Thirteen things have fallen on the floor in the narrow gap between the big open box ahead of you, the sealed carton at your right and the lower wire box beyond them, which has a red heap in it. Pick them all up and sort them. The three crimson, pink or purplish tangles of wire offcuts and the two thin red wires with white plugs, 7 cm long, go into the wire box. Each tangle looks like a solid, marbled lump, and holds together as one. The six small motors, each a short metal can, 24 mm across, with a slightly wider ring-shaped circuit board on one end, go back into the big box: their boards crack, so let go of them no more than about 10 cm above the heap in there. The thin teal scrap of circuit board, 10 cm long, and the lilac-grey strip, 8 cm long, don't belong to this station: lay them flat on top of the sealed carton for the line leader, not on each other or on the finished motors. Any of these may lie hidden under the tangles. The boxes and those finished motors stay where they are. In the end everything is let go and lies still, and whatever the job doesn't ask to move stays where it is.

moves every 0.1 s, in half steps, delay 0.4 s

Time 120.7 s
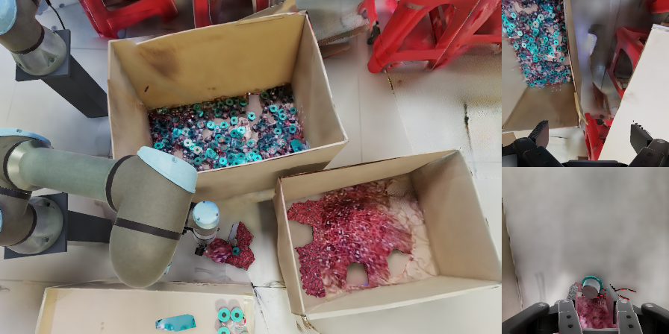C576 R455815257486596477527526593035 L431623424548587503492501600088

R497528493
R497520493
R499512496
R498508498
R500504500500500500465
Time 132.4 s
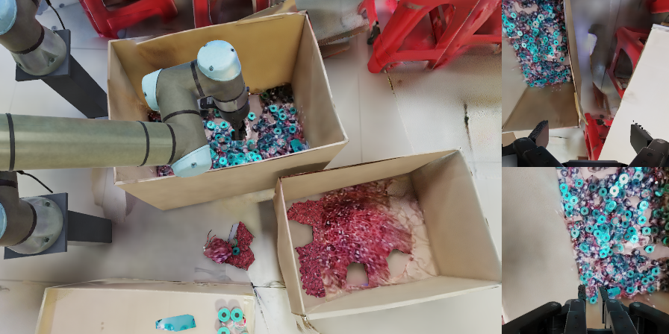C576 R494714330513599494499507600017 L431623424548587503492501600088

R511424393505488497500
R508452430502492498500
R504476470
hold
hold
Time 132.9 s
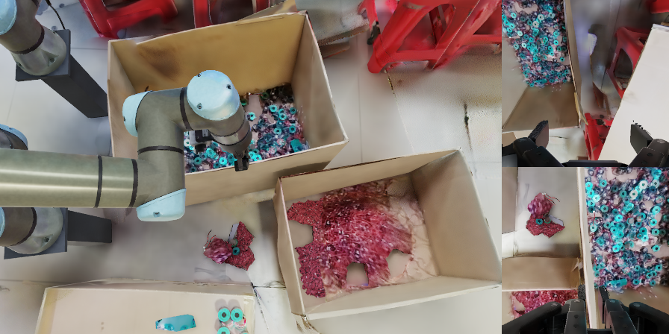C576 R496696307515599499489502599017 L431623424548587503492501600088

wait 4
R503510496
R512538488500494502500
R522584473497486504500
R528632460495478505500
R526670447493474507500
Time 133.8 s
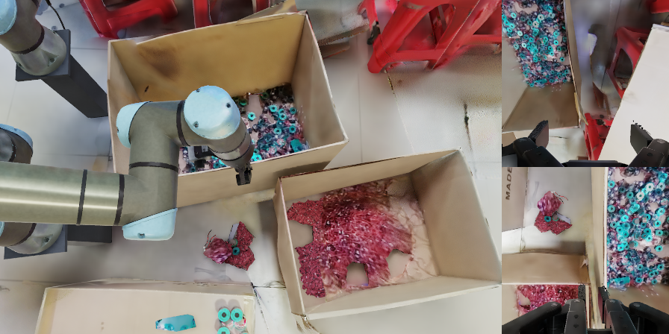C576 R497691300516599500486502599017 L431623424548587503492501600088

R517702438493468509500
R502726432493464509500
R478742428494460511500
R454748429494458511500
R429744431494456511500
